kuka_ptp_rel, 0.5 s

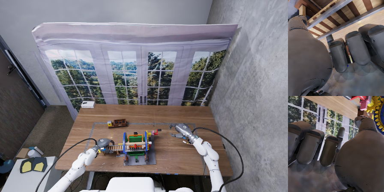R joints -65 -48 11 -96 -22 40 13, 528 -255 234, 32 48 -81, -92 -5 -39, 29, tips -72 -142 226, -70 -180 228, -35 -148 128, -15 -150 123, 1 -156 117. L joints 81 65 0 -122 22 7 -13, 448 232 90, 1 -26 -97, 100 6 -1, 47, tips -62 143 221, -62 202 222, -27 155 120, -5 155 118, 13 161 109. Camera -129 -55 1312, 70 1 -71, 1 -100 -1

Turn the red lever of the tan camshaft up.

R: GRIP(30.3)
L: PTP_REL {A1 0.17, A2 -0.01, A3 0.15, A4 0.12, A5 0.14, A6 -0.08, A7 0.29}
L: GRIP(66.4)
L: SET_thumb({thumb_x -3.7, thumb_y -8.8, thumb_z 0.3})
L: SET_index({index_x -2.9, index_y 7.3, index_z -0.1})
